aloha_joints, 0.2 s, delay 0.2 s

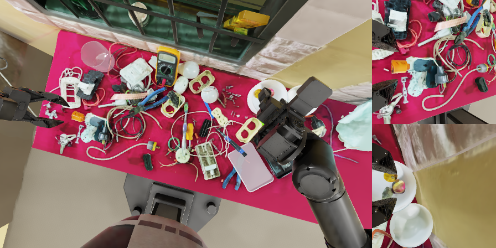R joints -16 -44 33 -118 -98 27 -79, 454 -234 118, 53 -19 -83, -34 -94 0, 43. L joints 41 63 23 -93 2 -22 -74, 231 416 79, -5 -52 -85, -99 10 0, 50. Camera 307 1 760, -1 2 -100, 25 -97 -2
[0.718, 1.093, 0.395, -1.627, 0.039, -0.377, -1.297, 0.54, -0.274, -0.766, 0.580, -2.065, -1.705, 0.463, -1.387, 0.47]

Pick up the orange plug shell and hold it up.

[0.726, 1.099, 0.402, -1.625, 0.024, -0.367, -1.298, 0.53, -0.272, -0.775, 0.571, -2.089, -1.725, 0.466, -1.413, 0.46]
